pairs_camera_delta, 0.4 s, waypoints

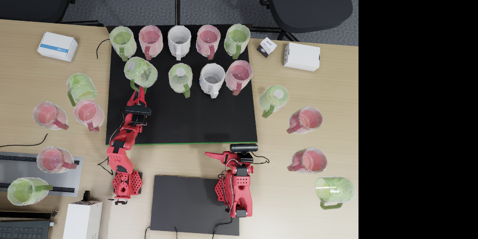R 184 124 865, 0 -18 98, 98 19 3, 116. L -144 -114 874, 12 -93 34, -84 9 54, 12. Camera 919, 0 -25 -97

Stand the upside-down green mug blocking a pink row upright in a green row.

L: position x=-10 y=-4 z=-4 rotation rx=-1.3 ry=+14.6 rz=-6.7 grip=-12
